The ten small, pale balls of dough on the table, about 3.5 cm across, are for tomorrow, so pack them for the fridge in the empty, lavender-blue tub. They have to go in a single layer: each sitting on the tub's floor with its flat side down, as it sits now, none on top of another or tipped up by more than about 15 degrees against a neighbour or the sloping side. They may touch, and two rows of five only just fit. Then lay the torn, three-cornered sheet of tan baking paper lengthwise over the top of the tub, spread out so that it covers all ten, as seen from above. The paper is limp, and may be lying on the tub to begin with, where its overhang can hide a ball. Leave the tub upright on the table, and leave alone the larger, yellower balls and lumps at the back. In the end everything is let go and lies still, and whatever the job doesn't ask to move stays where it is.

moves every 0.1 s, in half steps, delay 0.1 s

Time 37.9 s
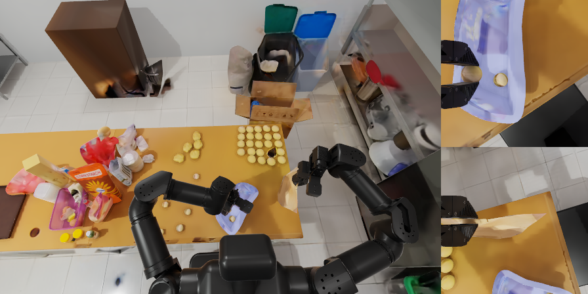C561 R586752338500600500403500524009e637696275 L504786315500600500446500416027e430691305

L500532502
L498556500
L496568499498498502500
L496568497
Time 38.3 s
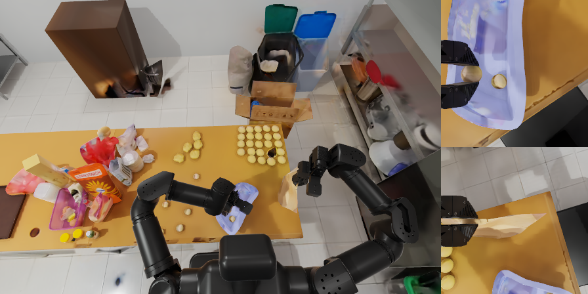C561 R586752338500600500403500524009e637696275 L504793315500600500446500416027e431695306

L498562500
L498546498
L498534498
L500520502500500500514
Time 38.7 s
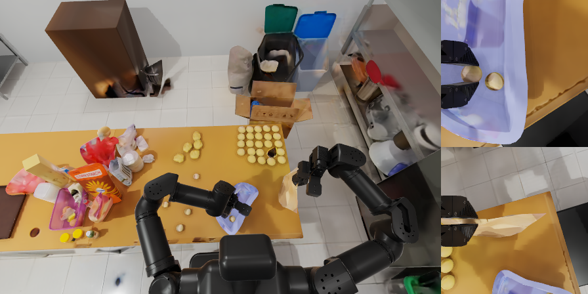C561 R586752338500600500403500524009e637696275 L504803314500600499447499415027e432701307

L500514502500500500511
L500508502502500500508
L500504500
hold
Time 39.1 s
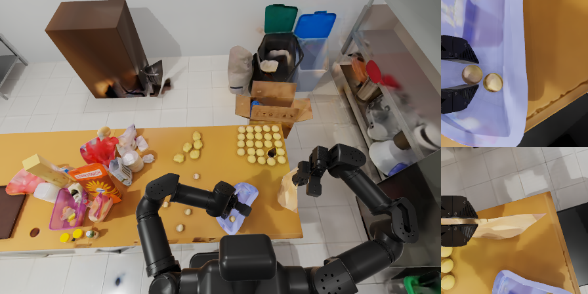C561 R586752338500600500403500524009e637696275 L504805315500600500447500415037e433702307

hold
hold
hold
hold
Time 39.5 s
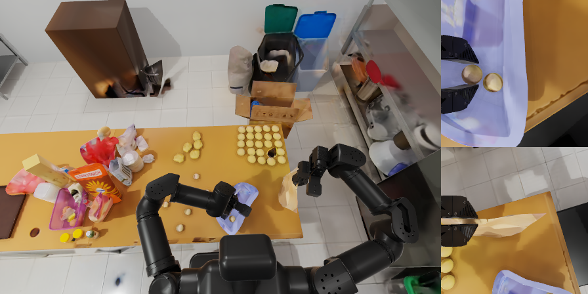C561 R586752338500600500403500524009e637696275 L504805315500600500447500415037e433702307

hold
hold
hold
hold
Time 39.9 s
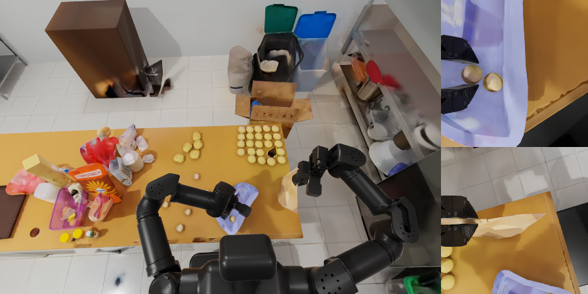C561 R586752338500600500403500524009e637696275 L504805315500600500447500415037e433702307

hold
hold
hold
hold
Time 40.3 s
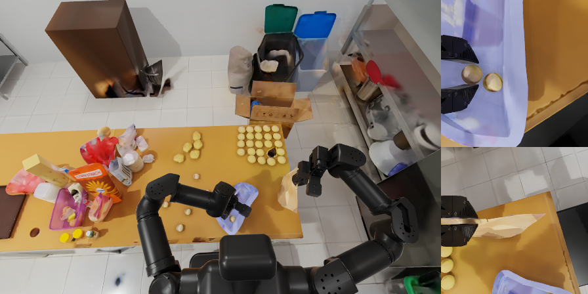C561 R586752338500600500403500524009e637696275 L504805315500600500447500415037e433702307

hold
hold
hold
hold
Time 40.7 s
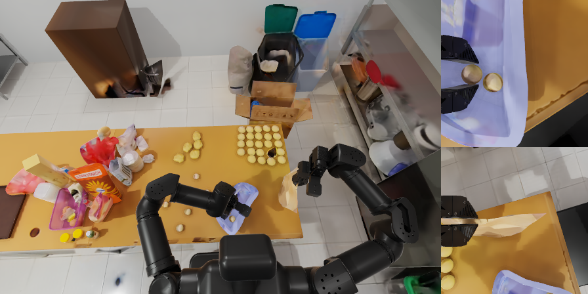C561 R586752338500600500403500524009e637696275 L504805315500600500447500415037e433702307

L500480500
L500460500
L498414508500498498517
L496382511500498498517
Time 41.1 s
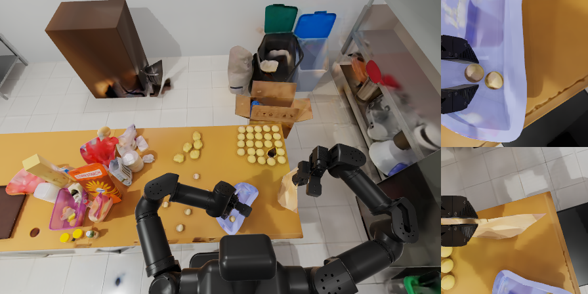C561 R586752338500600500403500524009e637696275 L504800314499600499446499416038e431699306

L474392538502500498513
L452418556502500498505
L418464584
L401496601
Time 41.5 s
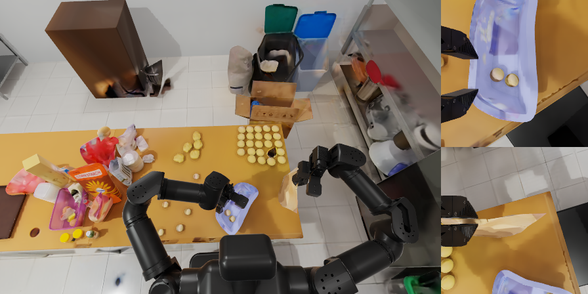C561 R586752338500600500403500524009e637696275 L497782321500600499446499416053e423689302

L393544599
L400574595
L425574563
L447558541
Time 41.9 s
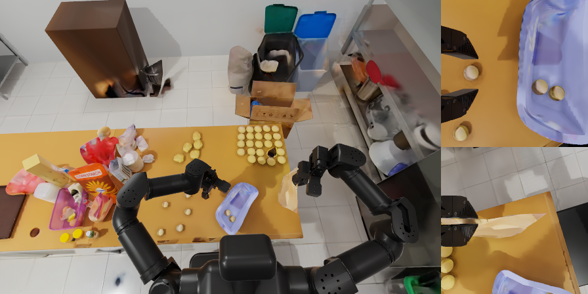C561 R586752338500600500403500524009e637696275 L479791340500600500446500416053e414691298

L480528520
L490510508
hold
hold
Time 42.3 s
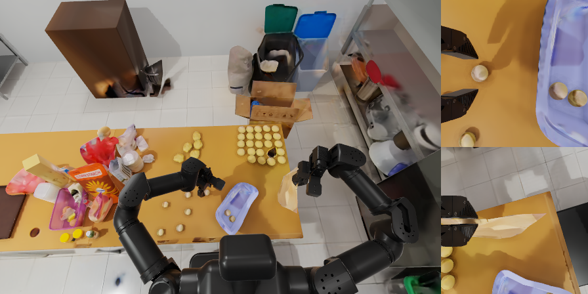C561 R586752338500600500403500524009e637696275 L474796343500600499447499415053e414695298

hold
hold
hold
hold
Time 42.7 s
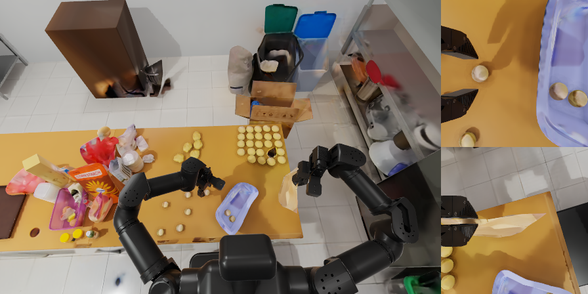C561 R586752338500600500403500524009e637696275 L474796344500600499447500415053e414695298

hold
hold
hold
hold
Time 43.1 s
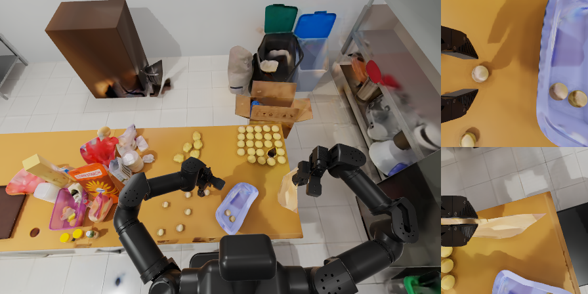C561 R586752338500600500403500524009e637696275 L474796344500600500447500415053e414695298

hold
hold
L500516500
L500532500
L498546498
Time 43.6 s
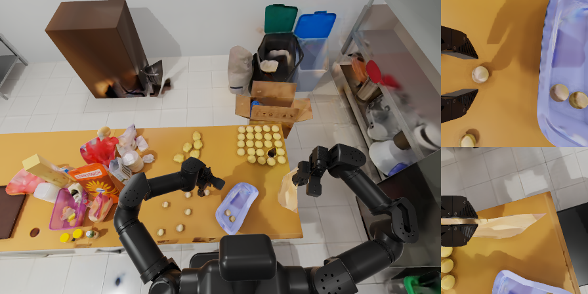C561 R586752338500600500403500524009e637696275 L474798344500600500447500415053e414695298

L499548496
L499538496
L499528496
L500516498500500500468
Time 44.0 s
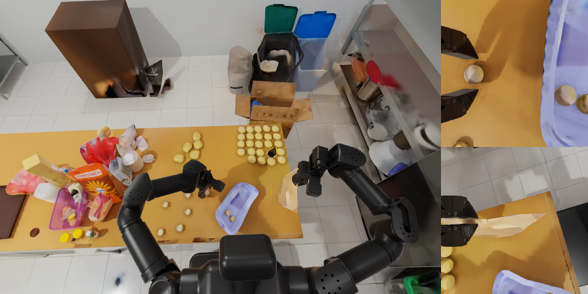C561 R586752338500600500403500524009e637696275 L474805344500600500447500415053e415699299

L500512498500500500468
L500506498500502500475
L500504498500502500490
L498504498500500500494
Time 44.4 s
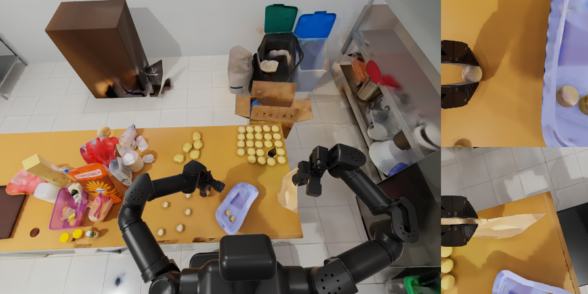C561 R586752338500600500403500524009e637696275 L474806344501600500447500415027e416700299

L498504498500500502494
L498504498500500502494
L498504498500500500504
L498504498
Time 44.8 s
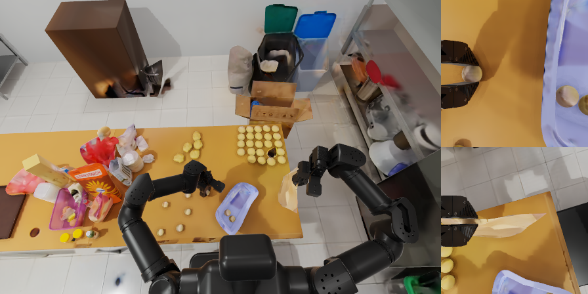C561 R586752338500600500403500524009e637696275 L474807344500600500447500415027e416700299

L498504498
hold
hold
hold
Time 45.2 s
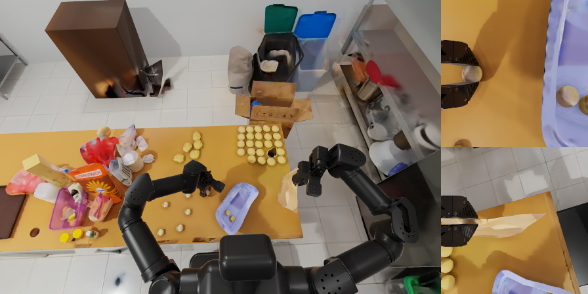C561 R586752338500600500403500524009e637696275 L474807344501600500447500415027e416700299

L498484498
L498464498
L504420499
L512388500
